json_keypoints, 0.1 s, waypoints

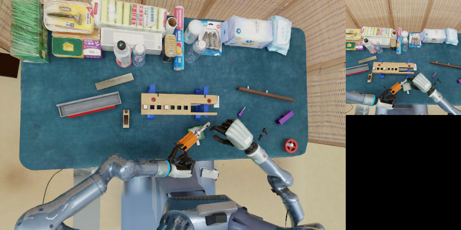R 309 -67 193, -11 73 -67, 66 56 50, 33, tips -18 95 118, -36 122 141, -40 78 98, -55 78 85, -68 79 71. L 254 48 171, 75 -40 -52, -66 -51 -56, 35, tips -6 97 118, 12 125 148, 17 79 86, 33 80 75, 51 81 70. Camera 352 246 948, 4 -20 -98, -1 -98 20
{"right": {"points": [321.7, -154.9, 273.8, 291.1, -81.6, 180.0, 326.2, -52.1, 206.6], "thumb": [-18.3, 95.5, 117.9], "index": [-35.8, 121.6, 140.8], "middle": [-39.7, 78.3, 98.5], "ring": [-54.5, 77.6, 84.6], "little": [-68.3, 79.2, 70.8]}, "left": {"points": [163.4, 96.1, 233.8, 235.7, 34.1, 155.6, 271.9, 62.2, 186.5], "thumb": [-5.8, 96.6, 118.5], "index": [12.1, 125.0, 147.7], "middle": [16.7, 79.3, 86.4], "ring": [32.8, 80.2, 75.2], "little": [51.2, 80.7, 70.5]}}

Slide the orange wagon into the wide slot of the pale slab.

{"right": {"points": [322.3, -155.6, 272.9, 290.3, -81.9, 180.0, 325.7, -52.6, 206.0], "thumb": [-18.0, 96.0, 117.1], "index": [-35.7, 120.7, 140.6]}, "left": {"points": [155.0, 95.3, 231.0, 233.2, 41.0, 157.2, 247.2, 51.2, 167.3], "index": [12.1, 124.0, 147.6], "little": [51.2, 80.7, 70.4]}}
